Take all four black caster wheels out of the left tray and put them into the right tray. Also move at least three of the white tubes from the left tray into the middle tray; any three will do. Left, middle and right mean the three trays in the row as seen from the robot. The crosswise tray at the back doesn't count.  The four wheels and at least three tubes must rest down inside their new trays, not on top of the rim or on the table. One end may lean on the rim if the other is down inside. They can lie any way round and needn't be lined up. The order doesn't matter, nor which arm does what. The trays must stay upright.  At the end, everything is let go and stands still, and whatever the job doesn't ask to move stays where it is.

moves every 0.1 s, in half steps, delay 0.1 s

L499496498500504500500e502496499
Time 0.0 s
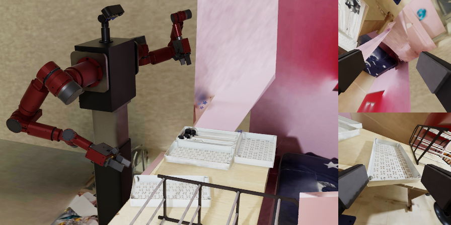C521 R457691598588536470479472406078e331660642 L526633820526596489464520591077e509614872

L499488490501512496500e503488497
L497476480503522490500e506476494
L493464473506532487500e509462490
L491454467507540485500e509450488
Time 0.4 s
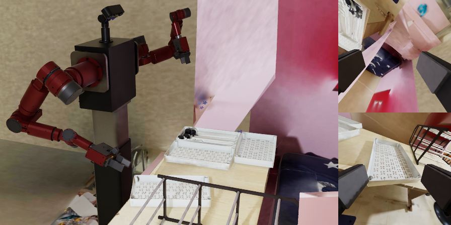C521 R457691598588536470479472406078e331660642 L525630817529595487477520595078e509610872

L485448465509546482500e504442488
L479442465512550481500e500432487
L473438465515552478500e492424488
L467438467517552477500e484420491
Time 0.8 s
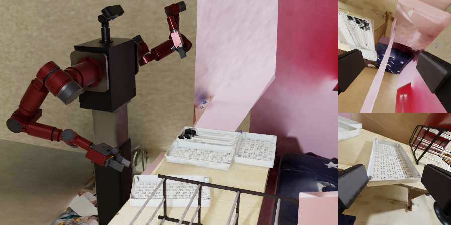C521 R457691598588536470479472406078e331660642 L521619809535592483516512598078e510597869

L461440474519552476500e474420492
L456442477521548476500e464422496
L455448480520544478500e457424498
L454454484521540480500e450432503
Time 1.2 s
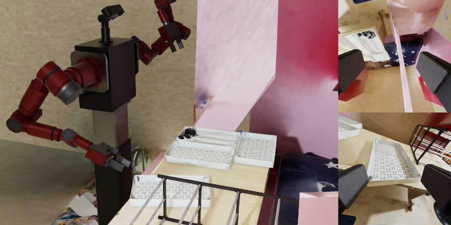C521 R457691598588536470479472406078e331660642 L512606803543588481553492584078e504581868

L454460491519536481500e448440503
L457466492516530484500e448450503
L461472492514524486500e451458505
L469478496513520489500e457468505
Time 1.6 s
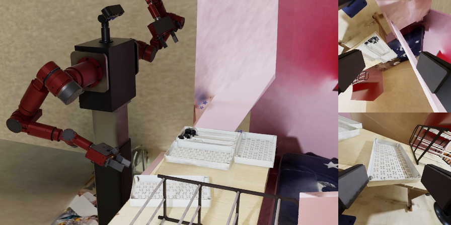C521 R457691598588536470479472406078e331660642 L502599800549585481571474565078e494569868

L478486497508514493500e468480505
L487492498502506495500e482490502
L496496499e494496500
hold
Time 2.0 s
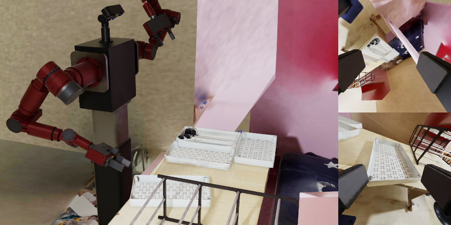C521 R457691598588536470479472406078e331660642 L498596800551584481575467557078e488564869

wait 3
L498504494503502503500e501496496
L491514474507504513500e503482480
L481526447509506525500e508466461
L475538424513506536500e510454439
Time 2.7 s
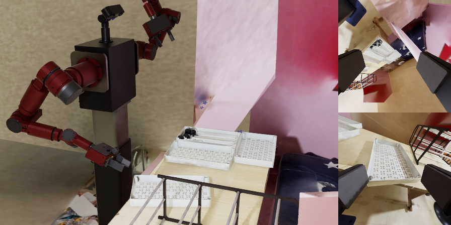C521 R457691598588536470479472406078e331660642 L496598795545588482579471554078e488561865

L471550406513504544500e515446416
L470564390514498550500e520446395
L472580378514490552500e523450373
L482596371514482550500e526462357
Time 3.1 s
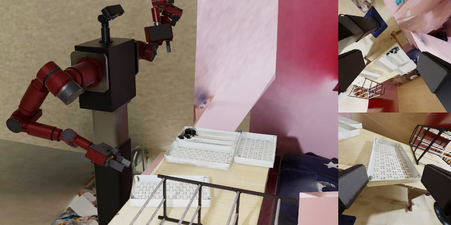C521 R457691598588536470479472406078e331660642 L490610772511599488585497553078e491551846

L499616367512472545500e526478345
L520636372510464535500e523496337
L543654387510458522500e519516336
L565666407511456507500e512534341
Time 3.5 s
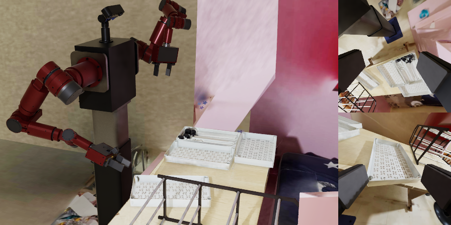C521 R457691598588536470479472406078e331660642 L492636743483598492568518571078e496548813

L582670431511460496500e504550350
L591666457510464486500e498560363
L596648479510470480500e491564384
L592622495511478477500e487564403
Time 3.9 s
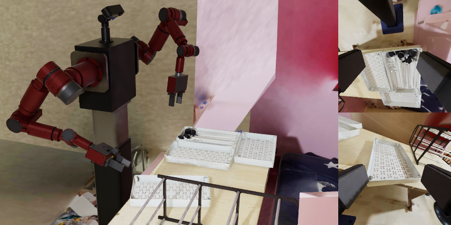C521 R457691598588536470479472406078e331660642 L511671728491599492543511589078e497558783

L578594504508484476500e487554426
L557566505506490481500e488542449
L532536506505494490500e492526471
L510514503e496510489
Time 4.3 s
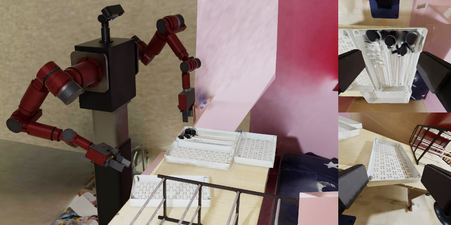C521 R457691598588536470479472406078e331660642 L527688728507600497534501594078e494568769

hold
hold
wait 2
L501506497498496501500e506506500
L500520489499482504500e515522495
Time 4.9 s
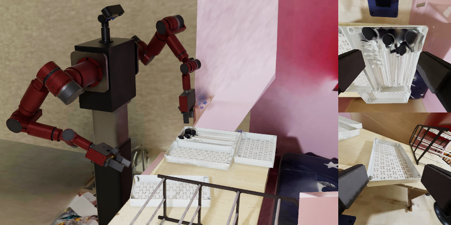C521 R457691598588536470479472406078e331660642 L527690728508600497532500595078e495570767

L497536484501468510500e526542489
L494546483502464512500e530552487
L493544486503468509500e524548489
L495530491502480506500e514532493
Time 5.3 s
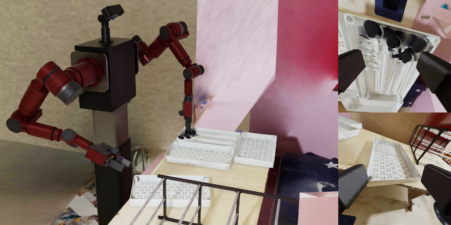C521 R457691598588536470479472406078e331660642 L527697725502600499509500600078e499577765

L497512497501492502500e506512498
hold
hold
hold
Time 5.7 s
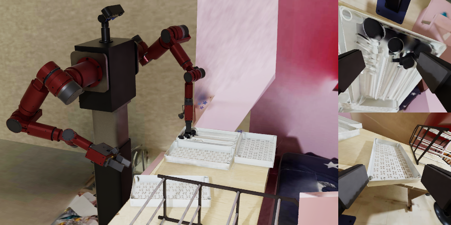C521 R457691598588536470479472406078e331660642 L526699724501600500503500600078e501581765

hold
L500510500500500500495
L500520500500500500495
L498522501501500502490
L498518501501500502490
L500516500500500500490
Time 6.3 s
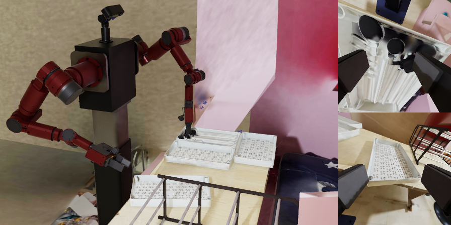C521 R457691598588536470479472406078e331660642 L526703724500600500502500600065e501583764

L500516500500500500490
L498512501500500500490
L498510501500502500490
L501512502500500500495
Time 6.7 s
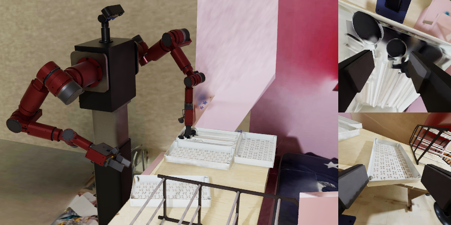C521 R457691598588536470479472406078e331660642 L526706724500600500502500600048e502585763

L501512502
L500510500
L500508500
L498508501
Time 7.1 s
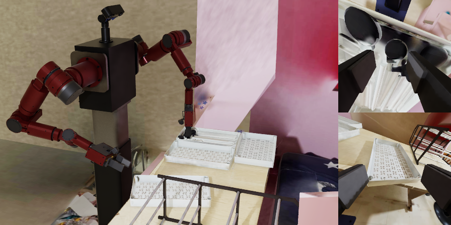C521 R457691598588536470479472406078e331660642 L527708724500600500502500600045e503587763

L500506500
L500506500
L500506500
L500506500
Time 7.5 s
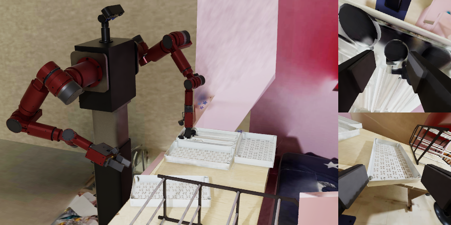C521 R457691598588536470479472406078e331660642 L526709724500600500502500600045e503588763

L500506500
L498504501
L498504501
L500504500
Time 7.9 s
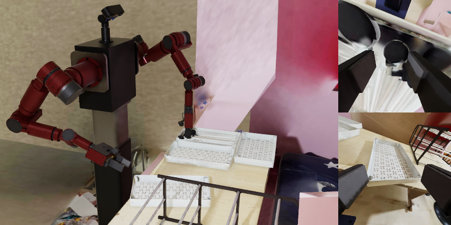C521 R457691598588536470479472406078e331660642 L526711724500600500502500600045e503589763

L500506500
L500506500
L500504500
L500504500
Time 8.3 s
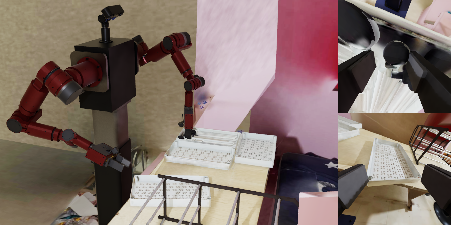C521 R457691598588536470479472406078e331660642 L526712724500600500502500600045e503590762

L500504500
hold
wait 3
L500502500500500500495
L500502500500500500495
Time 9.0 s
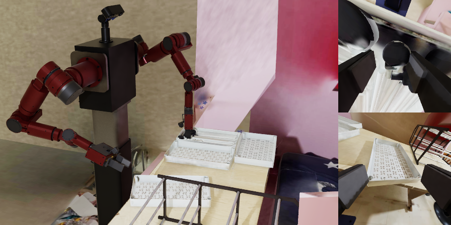C521 R457691598588536470479472406078e331660642 L526712724500600500502500600044e503590762

L500500500500500500490
L500500500500500500490
L500500500500500500490
L500500500500500500490
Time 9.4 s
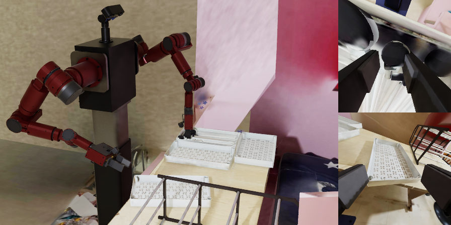C521 R457691598588536470479472406078e331660642 L526712724500600500502500600033e503590762

L500500500500500500490
L500500500500500500495
L500500500500500500495
L500488500500500500495
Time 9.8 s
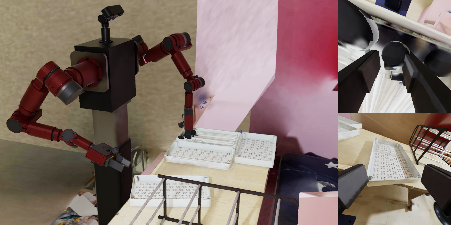C521 R457691598588536470479472406078e331660642 L526712724500600500502500600032e503590762

L500476500500500500505
L502470499
L502470499
L502472499
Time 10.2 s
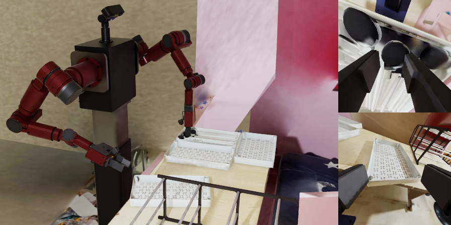C521 R457691598588536470479472406078e331660642 L526708724500600500502500600032e502587763

L500472500
L500470500
L502470499
L502480499
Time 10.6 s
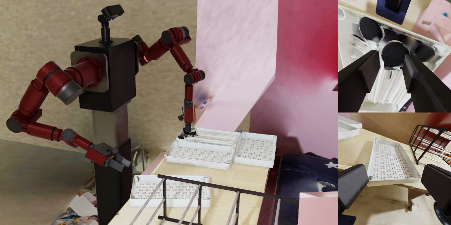C521 R457691598588536470479472406078e331660642 L526702724500600500502500600032e501582764

L502494499
hold
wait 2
L496502489498502501500e502504499
L487508458496510499500e505520496
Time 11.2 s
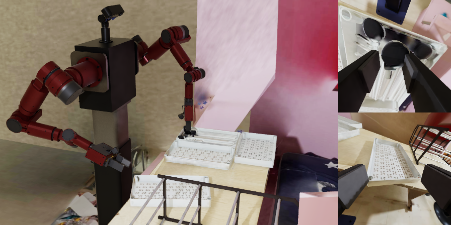C521 R457691598588536470479472406078e331660642 L526700723500600500503500600032e501582764

L474512420489516500500e509538490
L459514391484518502500e511552488
L453508374479516501500e508564487
L454500370475510500500e506568487
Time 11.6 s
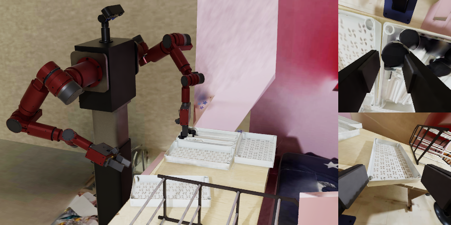C521 R457691598588536470479472406078e331660642 L521702704500600490514510599032e503590763

L459492379475504502500e502566489
L468486397478500504500e500560489
L480486424482498504500e500546494
L489492457489498504500e499528498
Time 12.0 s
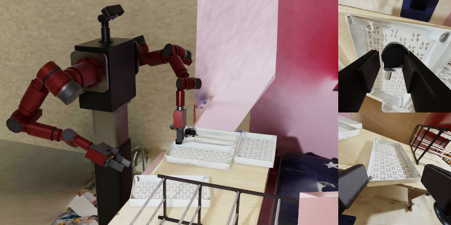C521 R457691598588536470479472406078e331660642 L514699680499596473516527595032e503602760

L495498487e500510500
hold
hold
hold
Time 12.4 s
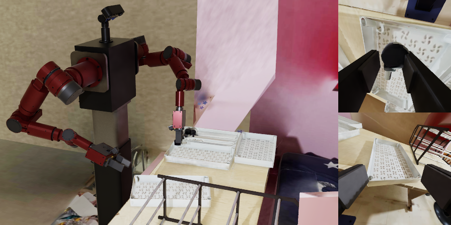C521 R457691598588536470479472406078e331660642 L513698677498595470515530594032e503606760

hold
L500510500
L500520500
L498522501
L497518499
L499516498
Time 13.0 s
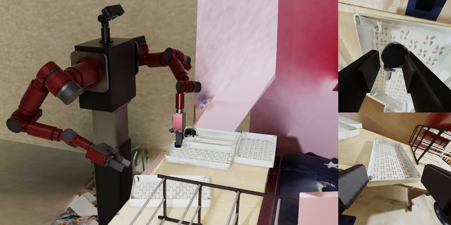C521 R457691598588536470479472406078e331660642 L513702676498595469515530594032e503608760

L500516500
L498514501
L498512501
L498512501
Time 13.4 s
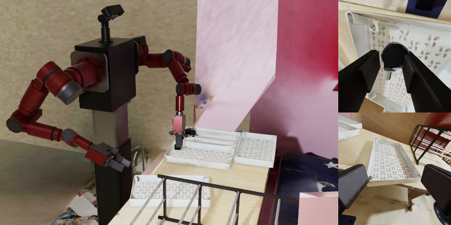C521 R457691598588536470479472406078e331660642 L513705676498595470515530594032e503610759

L498510501
L500510500
L500508500
L498508501
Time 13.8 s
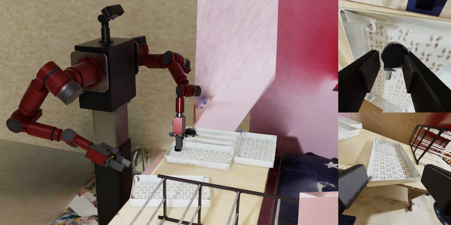C521 R457691598588536470479472406078e331660642 L513707676498595470515530594032e503612759

L498508501
L500506500
L500506500
L497506499
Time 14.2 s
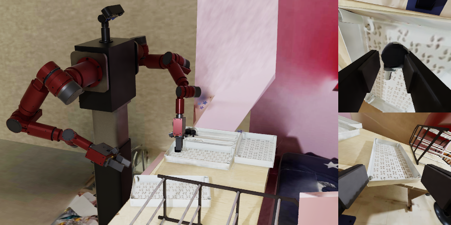C521 R457691598588536470479472406078e331660642 L513708677498595470515530594032e502613759

L497504499
L500504500
L500506500
L498506501
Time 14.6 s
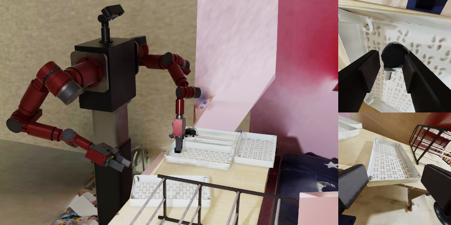C521 R457691598588536470479472406078e331660642 L513709676498595470515530594032e502614759

L498506501
L500506500
L500506500
L498506501
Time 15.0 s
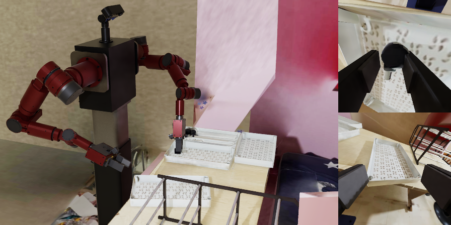C521 R457691598588536470479472406078e331660642 L513710676498595470515530594032e502615759

hold
hold
Le503510503
Le503510503
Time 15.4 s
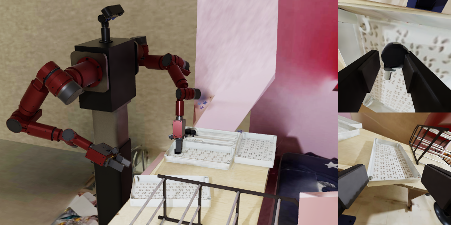C521 R457691598588536470479472406078e331660642 L513711677498595470515530594032e502615759

hold
hold
hold
L500500500500500500514
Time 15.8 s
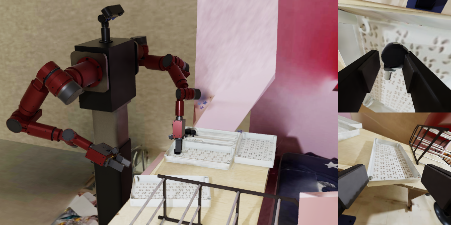C521 R457691598588536470479472406078e331660642 L513711676498595470515530594032e502616759

L500500500500500500510
hold
hold
hold
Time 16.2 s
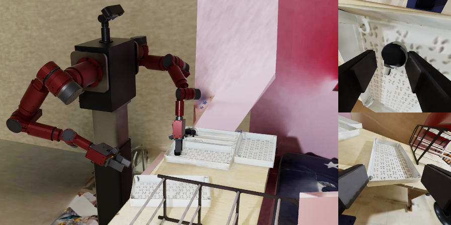C521 R457691598588536470479472406078e331660642 L513711676498595470515530594042e502616759

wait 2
L500488500
L500476500
L502470499
L502470499
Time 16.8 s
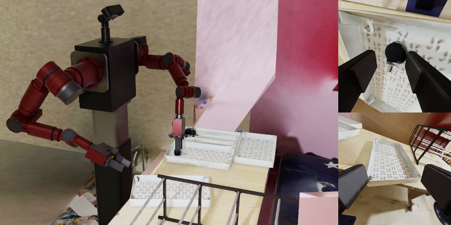C521 R457691598588536470479472406078e331660642 L513708677498595470515530594042e503614760

L502472499
L502472499
L502470499
L502472499
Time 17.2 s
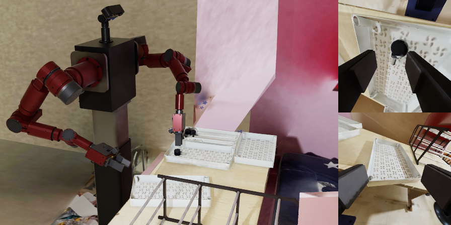C521 R457691598588536470479472406078e331660642 L513702676498595470515530594042e504609760

L502480499
L502492499
hold
hold
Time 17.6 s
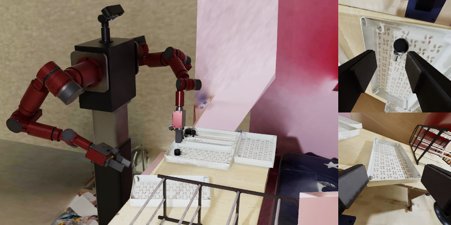C521 R457691598588536470479472406078e331660642 L513698676498595470515530594042e504606761

hold
L499502509504502499500e500492500
L497510533509508497500e498478501
L499518562515516495500e499460504
L507520591521516495500e498446505
L517518613526514495500e496438506
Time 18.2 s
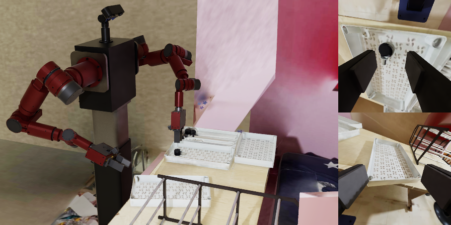C521 R457691598588536470479472406078e331660642 L512702687498598479523521595042e504601761

L524512623526510495500e493438509
L526504616524504496500e491444510
L523496594518500498500e490456508
L516496558510500499500e493472505
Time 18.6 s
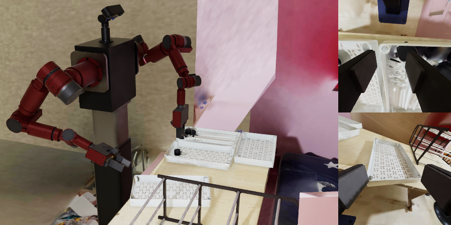C521 R457691598588536470479472406078e331660642 L516704712499600497530503595042e502589763

L508496523e497490503
L501498504
hold
hold
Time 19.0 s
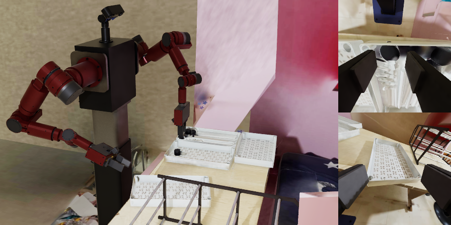C521 R457691598588536470479472406078e331660642 L517704717500600500530500595042e502586763

hold
R504500499502500499500e503504497
R516498497508504497500e511516490
R533494492514506493500e525532481
R550492493520506491500e540546469
R564490494526508491500e553554458
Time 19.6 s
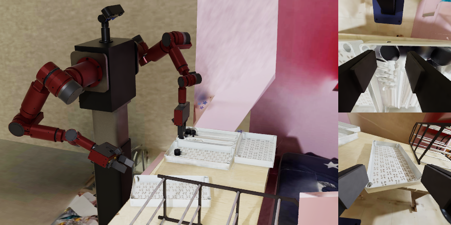C521 R462691597588536470475481405078e335665639 L517704717500600500530500595042e502586763

R577486501532506489500e567560449
R586484510535504490500e581560442
R593482518534500494500e596556434
R595478528534496499500e606550428
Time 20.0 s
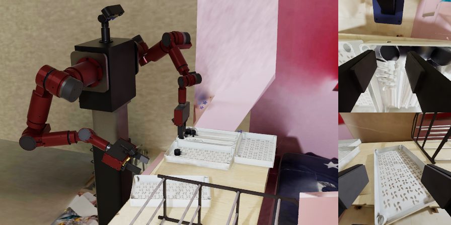C521 R478690598589539475470508405078e350676628 L517704717500600500530500595042e502586763

R591474536532494501500e613538424
R585472542528490507500e619524422
R574472542522488514500e623508421
R559470536516488516500e621494421
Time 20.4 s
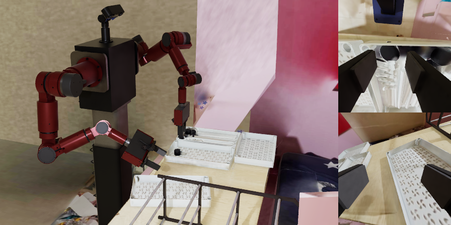C521 R496687607586549491473530408078e374683612 L517704717500600500530500595042e502586763

R544472529509490520500e614480426
R530474519502492523500e611468429
R519472506497494522500e598458436
R508474493493498524500e586452442
